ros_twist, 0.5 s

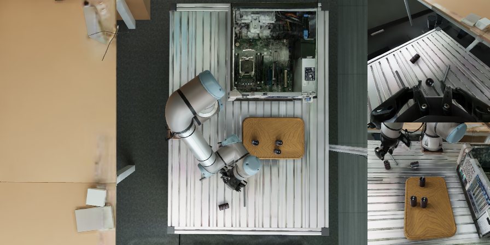R 228 -279 92, -26 -33 -91, -80 60 0, 58. Camera 52 -37 2010, -2 2 -100, 100 1 -2

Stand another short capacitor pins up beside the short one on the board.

twist: {linear: {x: -0.003, y: -0.015, z: -0.092}, angular: {x: -0.01, y: -0.01, z: -0.15}}
gripper: {position: 0.058}
